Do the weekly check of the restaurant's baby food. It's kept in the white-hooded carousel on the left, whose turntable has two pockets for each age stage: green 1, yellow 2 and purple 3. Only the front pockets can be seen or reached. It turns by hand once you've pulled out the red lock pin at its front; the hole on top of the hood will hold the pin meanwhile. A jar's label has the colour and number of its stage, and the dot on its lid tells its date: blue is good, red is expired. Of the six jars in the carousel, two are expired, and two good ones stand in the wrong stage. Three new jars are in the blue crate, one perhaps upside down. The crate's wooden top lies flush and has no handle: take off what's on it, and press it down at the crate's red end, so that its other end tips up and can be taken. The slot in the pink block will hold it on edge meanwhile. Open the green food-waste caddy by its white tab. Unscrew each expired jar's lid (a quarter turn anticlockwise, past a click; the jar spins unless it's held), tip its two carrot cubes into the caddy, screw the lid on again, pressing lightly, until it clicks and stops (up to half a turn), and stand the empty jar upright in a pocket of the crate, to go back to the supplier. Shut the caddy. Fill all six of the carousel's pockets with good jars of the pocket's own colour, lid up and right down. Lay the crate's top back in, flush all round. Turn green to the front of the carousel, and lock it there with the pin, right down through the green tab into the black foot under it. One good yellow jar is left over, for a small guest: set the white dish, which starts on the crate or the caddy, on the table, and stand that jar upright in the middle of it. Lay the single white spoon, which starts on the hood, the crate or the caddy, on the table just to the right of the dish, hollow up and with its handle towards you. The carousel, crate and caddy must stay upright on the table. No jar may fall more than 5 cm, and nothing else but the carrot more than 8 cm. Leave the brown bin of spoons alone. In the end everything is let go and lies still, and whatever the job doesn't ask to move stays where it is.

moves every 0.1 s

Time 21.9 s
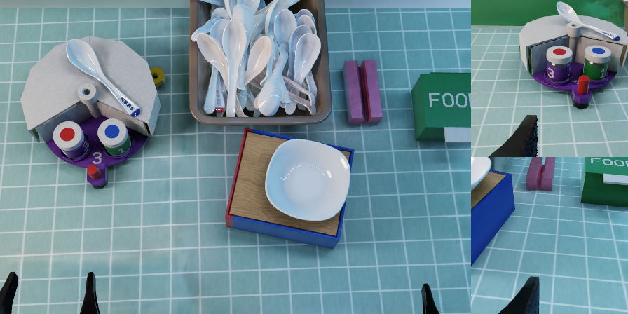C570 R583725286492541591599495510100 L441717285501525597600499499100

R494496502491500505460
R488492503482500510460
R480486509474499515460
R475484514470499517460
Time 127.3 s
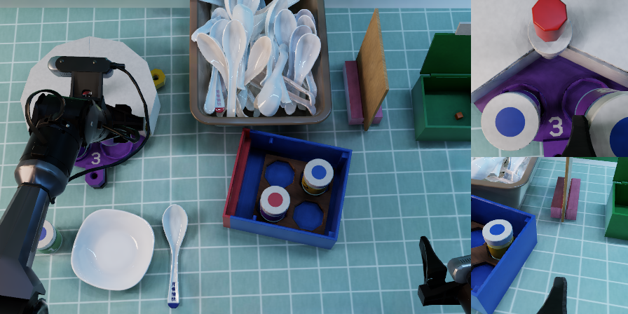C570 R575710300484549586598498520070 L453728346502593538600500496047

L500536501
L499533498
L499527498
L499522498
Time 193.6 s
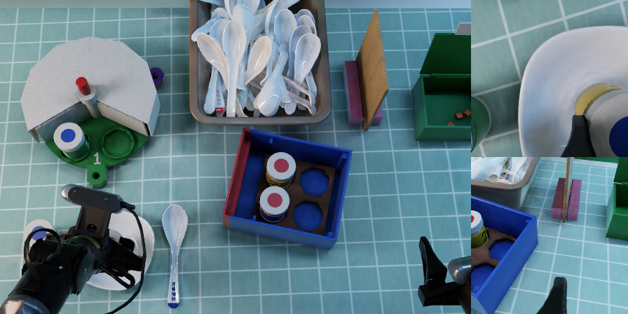C570 R575710300483548586598498520070 L455743301508595531597500476047

L500509498
L500505497
L500505497
L499505497
L499505497
L499504498
L499503498
L499503498
L499503498
L499503498
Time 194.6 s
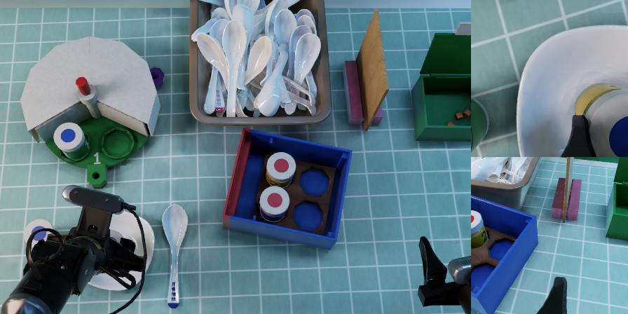C570 R575710300483548586598498520070 L455744301508595531597500476047

L500503498499499500514
L500503498499499501514
L499503498499499501511
hold
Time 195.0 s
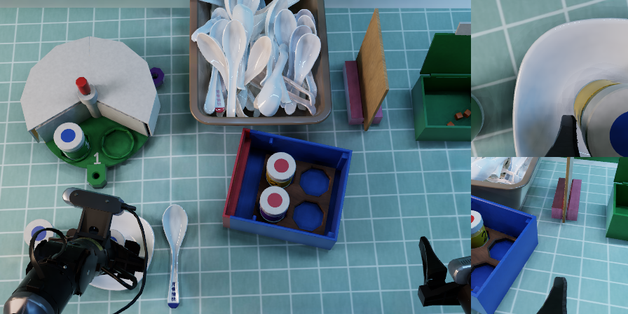C570 R575710300483548586598498520070 L455746300508595529598499478059

L499498500
L500498501
L500498500
L499484500
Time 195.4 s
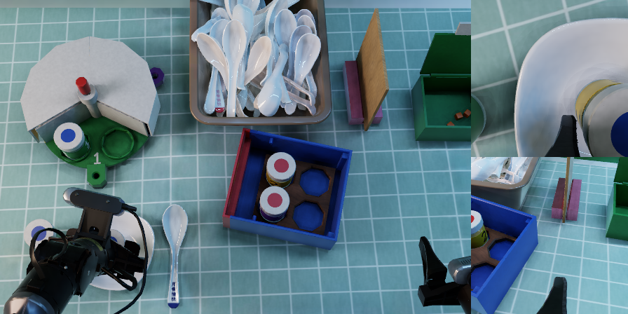C570 R575710300483548586598498520070 L455745300507595529597500477059

L499469500
L486464504500494500500
L473467508500488500500
L453478511500480500500
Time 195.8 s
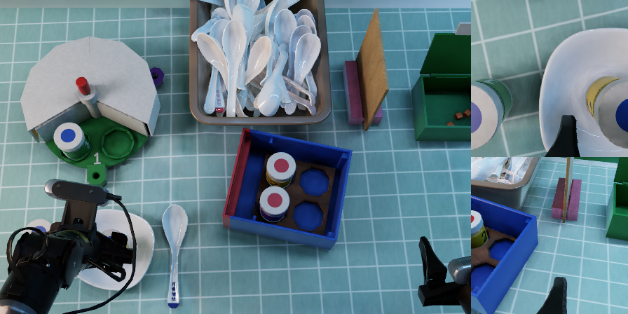C570 R575710300483548586598498520070 L449736301504595530599500486059

L441486513500475500500
L442491513500477499500
L450494512500480499500
L465496509500486499500
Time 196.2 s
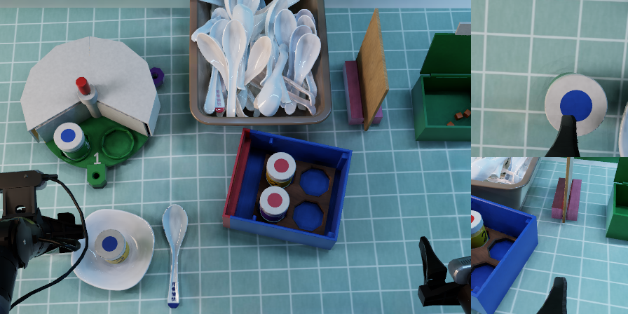C570 R575710300483548586598498520070 L431733305496595530599501511059

L476497507500490499500
L488497505500495499500
L495498503
L499498502
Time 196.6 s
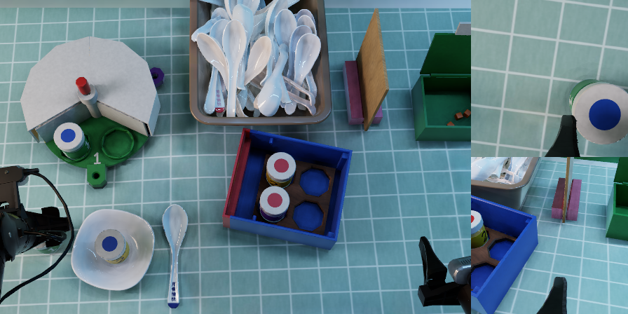C570 R575710300483548586598498520070 L427733306494595530599501517059

L499498502
L499498502
L499498502
L500498502
L500499501
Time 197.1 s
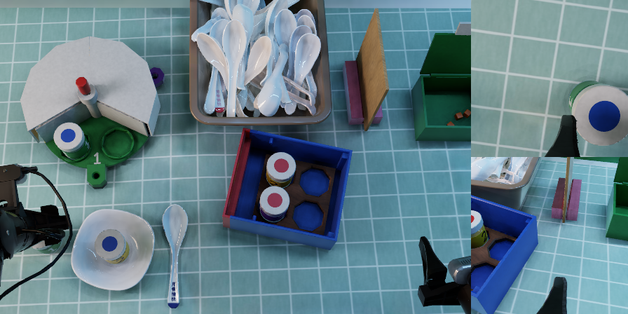C570 R575710300483548586598498520070 L427733306495595530598500517059

hold
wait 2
L500511499
L500521499
L500528498
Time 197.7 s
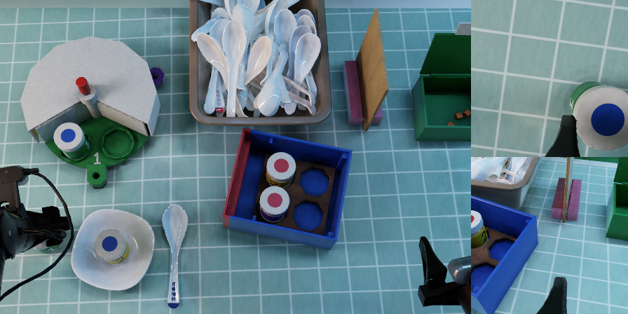C570 R575710300483548586598498520070 L427736306495596529598500517059

L500530498
L500526499
L500521500
L500513500
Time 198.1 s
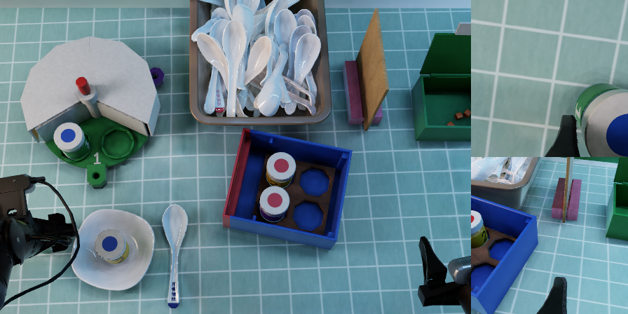C570 R575710300483548586598498520070 L427744306495596529598500518059

L500507500
L501503499
L501503498
L501503498
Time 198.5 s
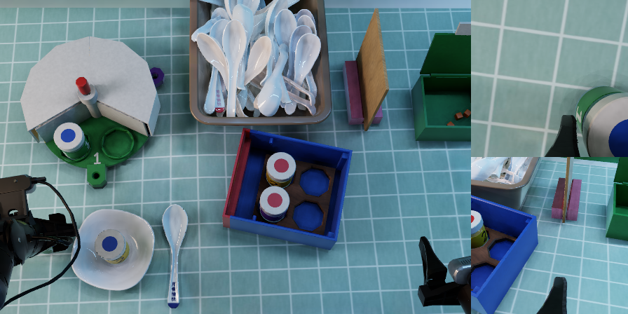C570 R575710300483548586598498520070 L427745306495595529598500518059

L501503498
L500502499500499500460
L500501500500499500460
L500500500500500500460
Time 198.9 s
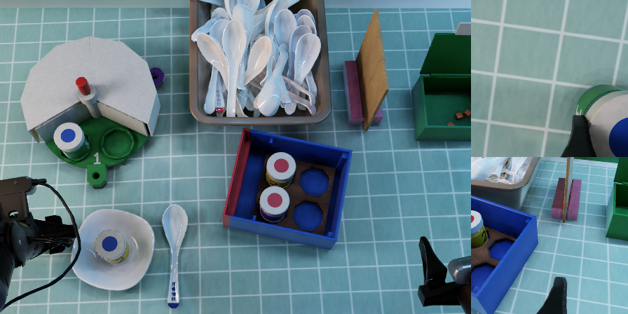C570 R575710300483548586598498520070 L427745306495595529598500518047

L500501500500500500460
L500501500500500500460
L501482501
L501463502
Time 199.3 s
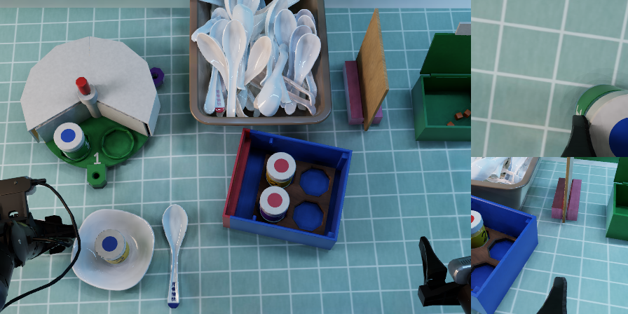C570 R575710300483548586598498520070 L427743306495596529598499518047

L512453518499504500490
L523451535499509500490
L535459551500512500490
L541467558499513500490
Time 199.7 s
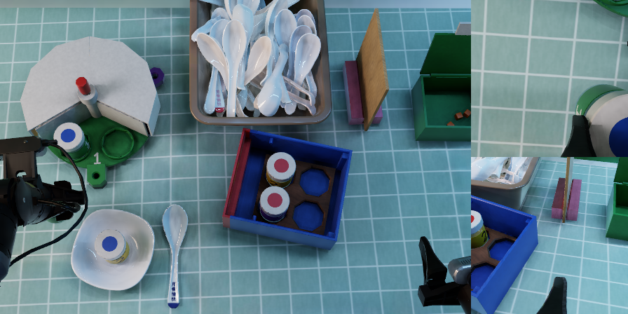C570 R575710300483548586598498520070 L435730318499596528600499509047

L544472561500511500490
L545473562501510501490
L540477554502507501490
L534481547503505501490
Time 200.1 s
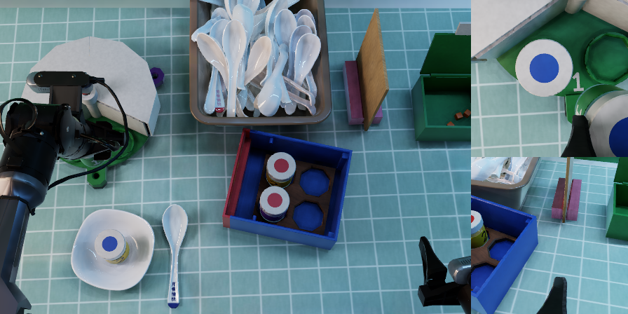C570 R575710300483548586598498520070 L448725338502596528600499498047

L521494530502503501490
L511504517
L504503507
L502497505
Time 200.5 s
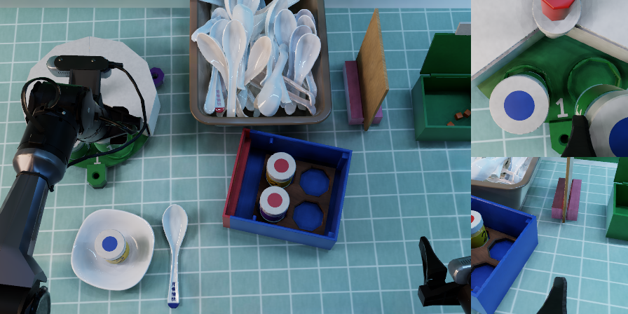C570 R575710300483548586598498520070 L452727343502596527600499496047

L502492504503500500490
L502491504503501500490
L502492504503501500490
L501492504503501500490
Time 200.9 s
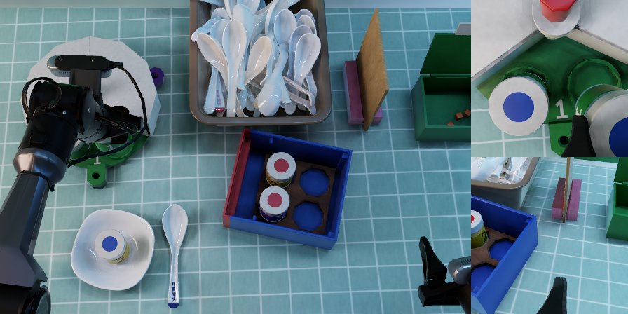C570 R575710300483548586598498520070 L452727344502596527600499497047

L501492503503501500490
L501493503
L501493502
L500495502
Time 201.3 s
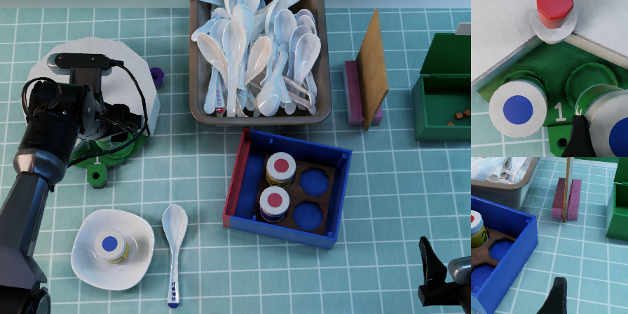C570 R575710300483548586598498520070 L453726344502596529600499496047

L500497501
hold
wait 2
L501510503
L503519506
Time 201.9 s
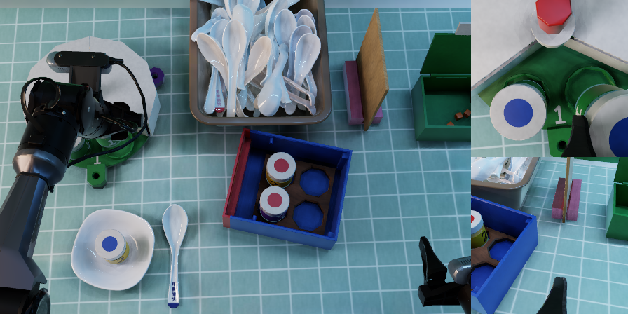C570 R575710300483548586598498520070 L453726345502595531600499496047

L502529505
L501538501
L500537497
L500531497
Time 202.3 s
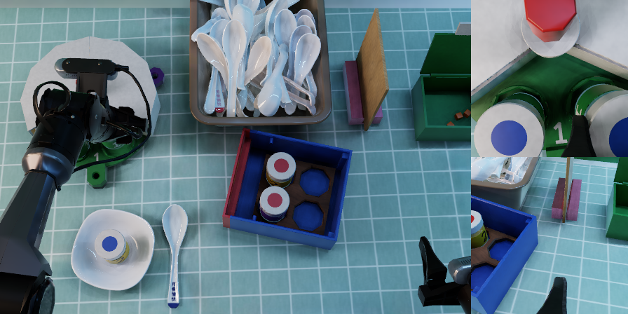C570 R575710300483548586598498520070 L453734347502595531600499495047

L500525497
L500522497
L500517497
L500513496
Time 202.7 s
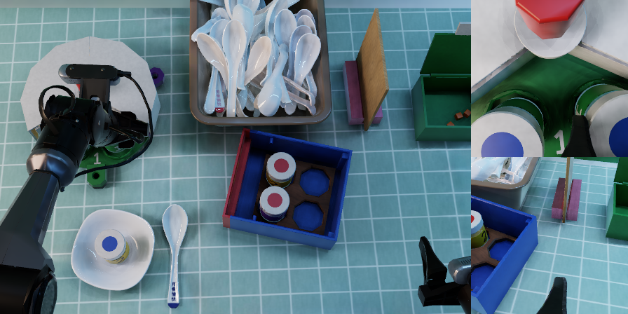C570 R575710300483548586598498520070 L453738347502595532600500495047

L500511496
L500510495
L500510495
L500510495
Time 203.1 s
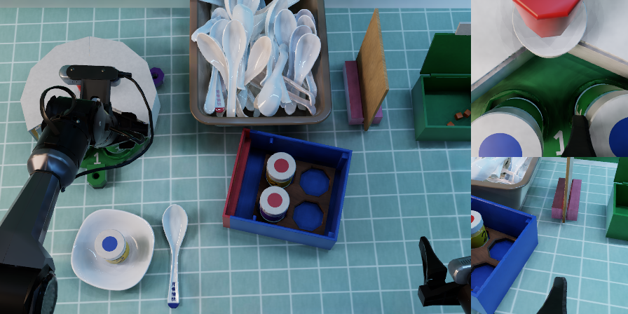C570 R575710300483548586598498520070 L453739347502595531600500495047

L500508496
L499505498
L500502499
hold
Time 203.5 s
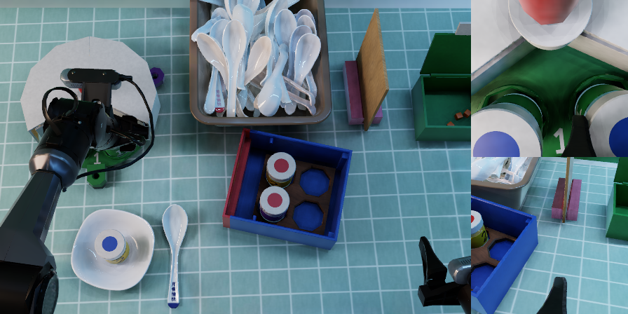C570 R575710300483548586598498520070 L453741346502595530600499496047

hold
L500500499501500500514
L500500500501500500514
L500500499500500500511
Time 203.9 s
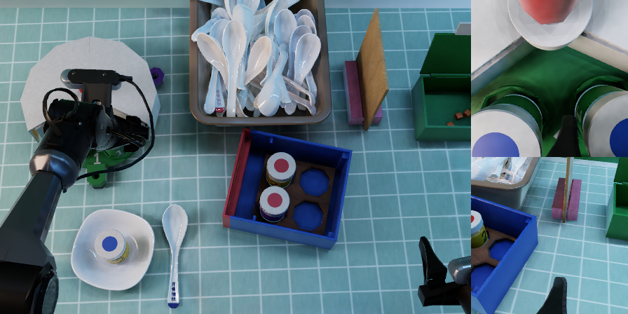C570 R575710300483548586598498520070 L453741346502595531600499496059

hold
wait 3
L499480500
L498461501
L490443514505496500500
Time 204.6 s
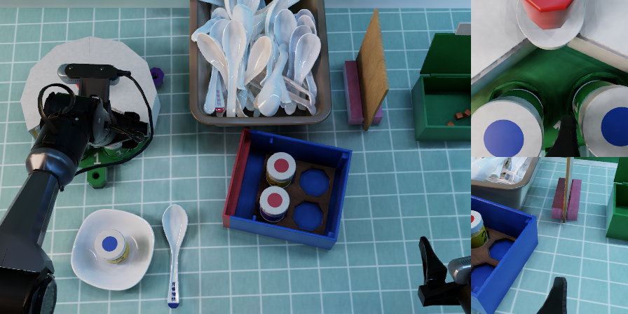C570 R575710300483548586598498520070 L453734346502595530600500496059

L483434526511493499500
L479443530513492499500
L477454528511491500500
L480478519507494500478
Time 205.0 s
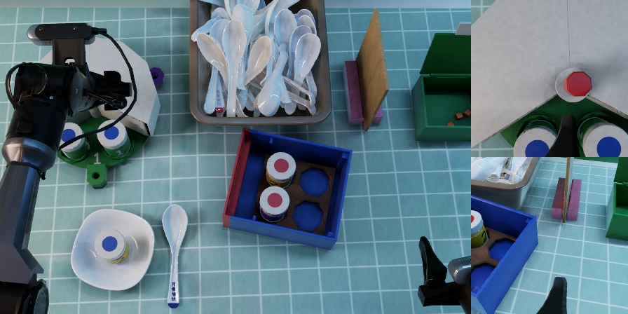C570 R575710300483548586598498520070 L448716356499590543600499503054

L483496512503496500478
L489505507501498500489
L494505506
L497503505
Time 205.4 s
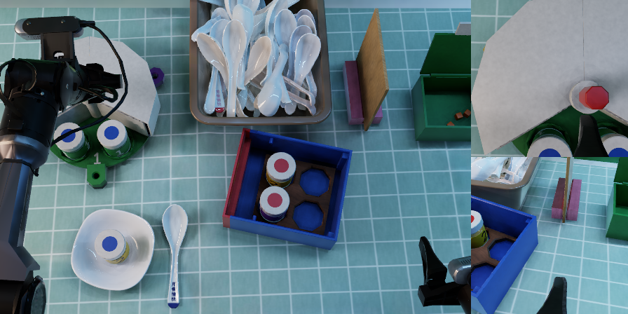C570 R575710300483548586598498520070 L445716357498589545600499506038

L497503504
L497504503
L497504503
L497503502
L498502501
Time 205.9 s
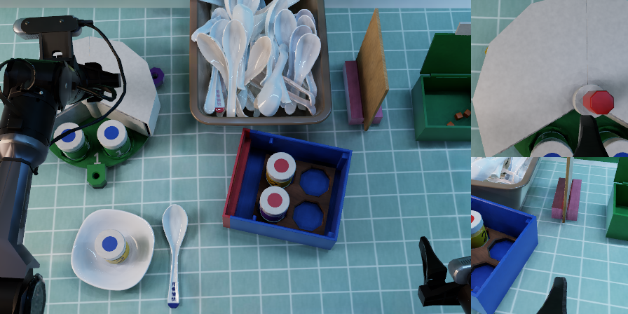C570 R575710300483548586598498520070 L444716358498589545600499506038

hold
hold
hold
L498507506
L496514512
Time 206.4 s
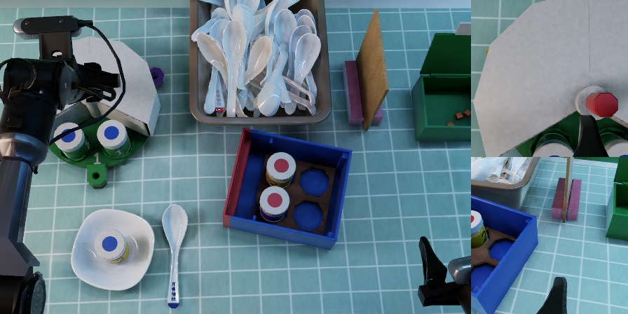C570 R575710300483548586598498520070 L444718359498590544600500506038

L496521512
L498522511
L500518507
L501516503
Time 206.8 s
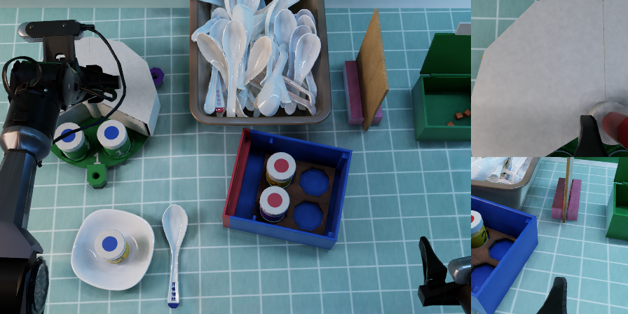C570 R575710300483548586598498520070 L443726361498590544600500506038

L501509501
L501503501
hold
hold
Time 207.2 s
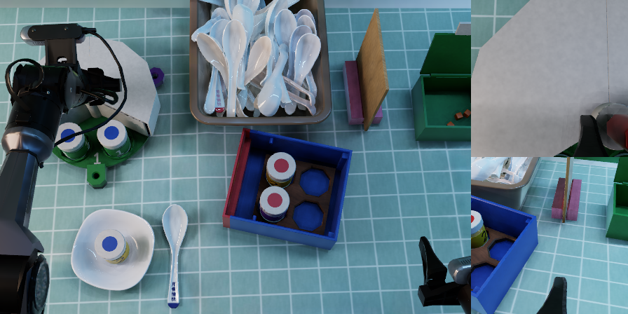C570 R575710300483548586598498520070 L443727362498589545600500506038

hold
L501499500500500500462
L501499500500500500462
L501500500500500500478
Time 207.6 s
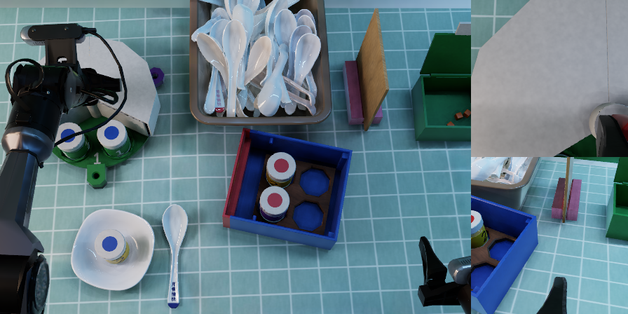C570 R575710300483548586598498520070 L443727362498589545600500506017

L501499500500500500484
L501500500500500500484
L500500500500500500484
L500487500
L500475499
L500465493
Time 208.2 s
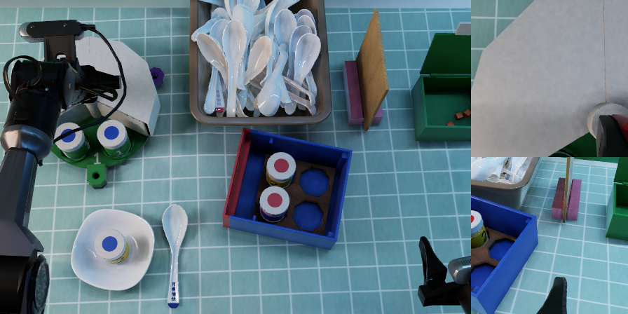C570 R575710300483548586598498520070 L443724361498590544600500506017

L500459486502500500490
L500473467
L500489452503500500490
L499516442
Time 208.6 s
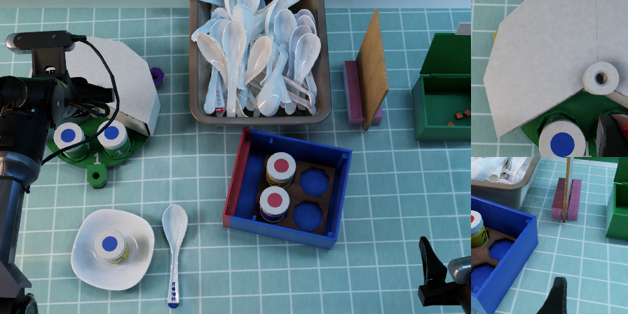C570 R575710300483548586598498520070 L443717350498589545600499506017

L499533442
L501544451500500500490
L502549459499500500490
L504539475
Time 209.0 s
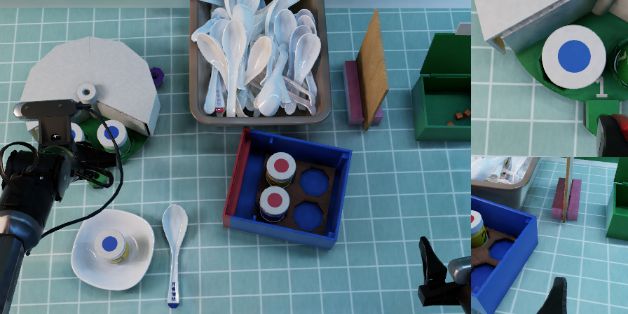C570 R575710300483548586598498520070 L443733332498590543600499507017

L507528488
L506512498
L503504501
L501502500
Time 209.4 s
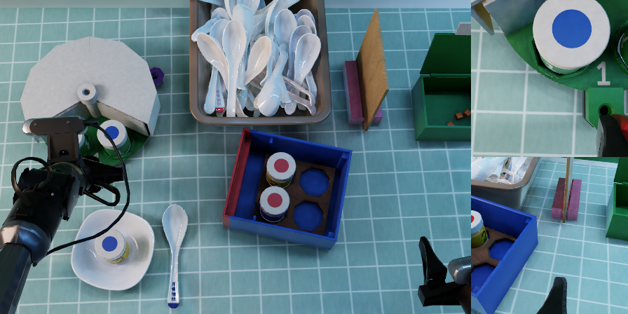C570 R575710300483548586598498520070 L444737330498590544600499507017

hold
hold
hold
hold
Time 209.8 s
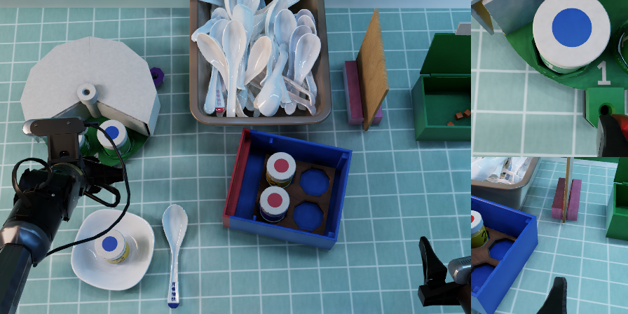C570 R575710300483548586598498520070 L444738330497590545600499507017

hold
hold
hold
L502503502
L503506503
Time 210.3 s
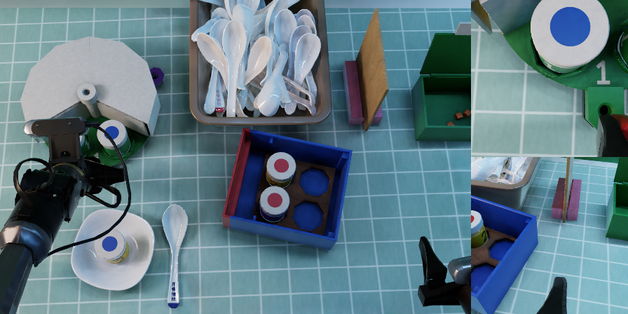C570 R575710300483548586598498520070 L445738330497590544600500507017

L503508504
L503507504
L502505503
L501502502
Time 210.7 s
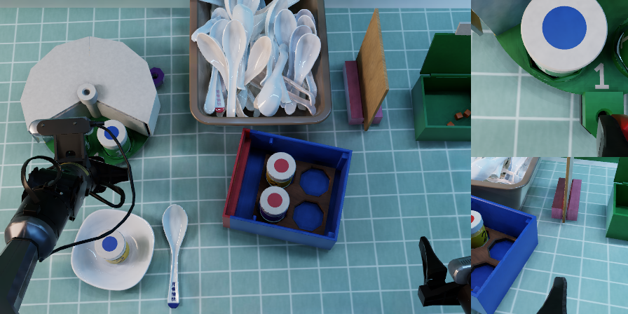C570 R575710300483548586598498520070 L445740331497590544600500507017

L500505501
L500510501
L500512498
L500511494
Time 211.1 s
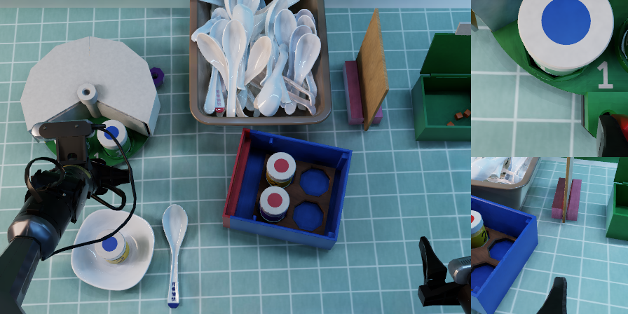C570 R575710300483548586598498520070 L445743331497589545600500507017

L500506495
L500504496
L499503497
L499503499
L499507500
